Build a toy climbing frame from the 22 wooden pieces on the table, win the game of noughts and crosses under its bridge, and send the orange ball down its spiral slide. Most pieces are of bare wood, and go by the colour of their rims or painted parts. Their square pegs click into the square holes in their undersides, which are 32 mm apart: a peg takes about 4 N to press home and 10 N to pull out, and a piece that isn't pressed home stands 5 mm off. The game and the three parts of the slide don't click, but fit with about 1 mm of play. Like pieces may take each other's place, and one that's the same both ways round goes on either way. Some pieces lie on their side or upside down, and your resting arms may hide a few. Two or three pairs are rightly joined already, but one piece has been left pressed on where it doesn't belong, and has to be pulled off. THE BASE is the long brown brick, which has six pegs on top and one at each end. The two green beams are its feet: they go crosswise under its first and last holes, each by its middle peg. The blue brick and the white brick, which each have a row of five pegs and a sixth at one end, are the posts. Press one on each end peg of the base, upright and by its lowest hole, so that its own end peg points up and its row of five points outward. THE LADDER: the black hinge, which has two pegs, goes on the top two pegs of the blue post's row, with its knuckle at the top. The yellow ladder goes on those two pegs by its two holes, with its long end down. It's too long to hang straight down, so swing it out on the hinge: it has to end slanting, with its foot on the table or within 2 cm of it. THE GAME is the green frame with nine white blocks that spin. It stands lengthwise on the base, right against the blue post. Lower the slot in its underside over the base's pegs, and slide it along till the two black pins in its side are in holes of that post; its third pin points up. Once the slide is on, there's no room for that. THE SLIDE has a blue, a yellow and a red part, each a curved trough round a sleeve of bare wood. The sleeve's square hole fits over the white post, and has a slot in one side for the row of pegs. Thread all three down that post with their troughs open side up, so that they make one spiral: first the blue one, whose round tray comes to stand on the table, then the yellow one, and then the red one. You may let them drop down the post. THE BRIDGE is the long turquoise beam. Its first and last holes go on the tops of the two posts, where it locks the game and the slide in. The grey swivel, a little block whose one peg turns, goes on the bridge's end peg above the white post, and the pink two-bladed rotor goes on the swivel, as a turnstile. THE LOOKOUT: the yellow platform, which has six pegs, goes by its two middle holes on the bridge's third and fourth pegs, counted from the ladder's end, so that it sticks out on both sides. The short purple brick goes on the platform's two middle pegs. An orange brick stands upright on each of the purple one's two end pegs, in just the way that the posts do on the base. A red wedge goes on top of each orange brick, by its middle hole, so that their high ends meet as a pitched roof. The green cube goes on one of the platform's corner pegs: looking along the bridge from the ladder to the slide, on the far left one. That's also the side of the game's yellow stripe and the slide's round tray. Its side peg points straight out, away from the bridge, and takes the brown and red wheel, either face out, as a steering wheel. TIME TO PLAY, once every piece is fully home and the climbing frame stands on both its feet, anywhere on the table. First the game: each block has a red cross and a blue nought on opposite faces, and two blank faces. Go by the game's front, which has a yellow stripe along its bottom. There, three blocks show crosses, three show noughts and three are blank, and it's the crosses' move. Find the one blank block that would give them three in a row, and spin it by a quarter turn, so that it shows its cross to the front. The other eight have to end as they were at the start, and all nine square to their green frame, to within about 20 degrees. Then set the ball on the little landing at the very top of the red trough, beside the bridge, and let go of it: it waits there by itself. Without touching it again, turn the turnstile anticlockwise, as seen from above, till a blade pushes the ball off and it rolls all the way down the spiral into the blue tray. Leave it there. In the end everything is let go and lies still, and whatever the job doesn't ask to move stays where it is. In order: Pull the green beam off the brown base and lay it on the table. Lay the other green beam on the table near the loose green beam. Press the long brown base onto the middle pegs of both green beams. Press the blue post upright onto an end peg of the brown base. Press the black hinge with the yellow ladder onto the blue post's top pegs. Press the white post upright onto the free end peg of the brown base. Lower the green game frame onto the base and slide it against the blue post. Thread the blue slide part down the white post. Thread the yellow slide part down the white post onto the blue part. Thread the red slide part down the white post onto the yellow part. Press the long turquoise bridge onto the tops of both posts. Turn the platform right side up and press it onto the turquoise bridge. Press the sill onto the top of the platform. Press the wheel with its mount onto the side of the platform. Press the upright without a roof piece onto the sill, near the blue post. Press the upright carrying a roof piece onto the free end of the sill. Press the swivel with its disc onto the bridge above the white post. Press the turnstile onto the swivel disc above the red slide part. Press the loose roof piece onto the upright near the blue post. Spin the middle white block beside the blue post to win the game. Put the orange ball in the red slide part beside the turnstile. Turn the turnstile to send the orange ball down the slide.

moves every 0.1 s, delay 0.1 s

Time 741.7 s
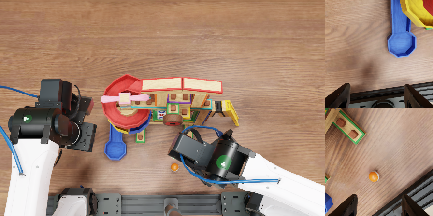C572 R523691272494599514566514426044 L446681286506599509599495486053

R514458521503509512500 L523510479497515498500
R514457519504508514500 L523510480498516498500
R517458516504507513500 L522510481499516498500
R517460514504507512500 L521510482499515498500
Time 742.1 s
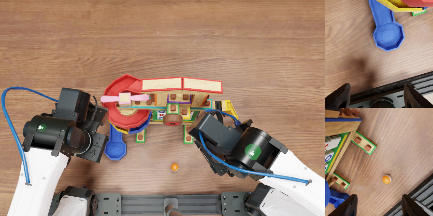C572 R530680280488597519554522419044 L453684280508599507594494468053

R518460513506506512500 L520511482499515498500
R519460513507506511500 L520511483500514498500
R521460511507506511500 L520511484501514498500
R522461511508504510500 L520511485501514498500
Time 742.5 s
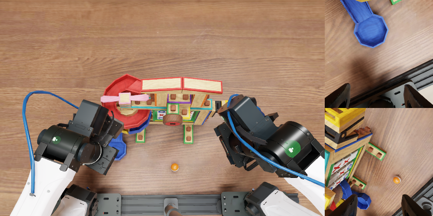C572 R538669285483595525543530415044 L460687275510599506587494450053

R523462511509503508500 L519512486501513498500
R522463510510502507500 L517512487501513498500
R524467513511499503500 L518512487502513498500
R527472515510496500500 L519513487503514498500
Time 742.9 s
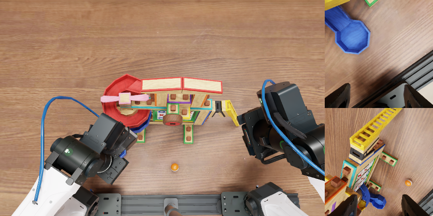C572 R547659289480592534533539414044 L466690271513599507577495436053

R527476516509494498500 L518513487503512498500
R527482519510489493500 L518514485503513497500
R527487523510485489500 L520515483503514497500
R520490520509485490500 L516512485502511498500
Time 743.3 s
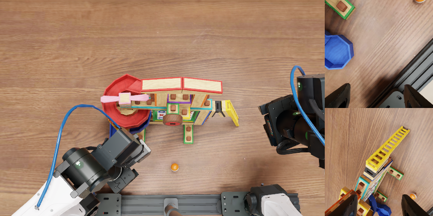C572 R558653295485590542536544418044 L474693267520598509563495423053

R519497518506484489500 L519517489502510498500
R520505515503484488500 L525522493504509497500
R520507513502486489500 L523524492503508499500
R520509512500485489500 L523525497503504498500
